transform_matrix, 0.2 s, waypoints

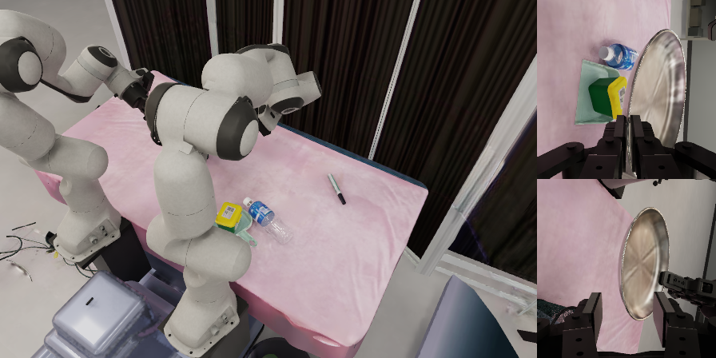R 390 1 304, -45 73 -52, -27 44 86, 36. L 317 188 264, 3 -86 -50, 1 -50 86, 4. Camera -312 -667 1160, 53 37 -76, 58 -82 0
right matrix: -0.854 -0.269 -0.446 0.390 -0.521 0.440 0.731 0.001 0.000 0.857 -0.516 0.304; gripper: 0.036
left matrix: 0.999 0.006 0.033 0.317 0.031 -0.505 -0.863 0.188 0.012 0.863 -0.504 0.264; gripper: 0.004

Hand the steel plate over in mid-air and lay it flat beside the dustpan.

right matrix: -0.841 -0.275 -0.467 0.389 -0.542 0.427 0.724 0.007 0.001 0.861 -0.508 0.300
left matrix: 0.999 0.027 0.045 0.317 0.053 -0.506 -0.861 0.189 -0.001 0.862 -0.506 0.271; gripper: 0.000
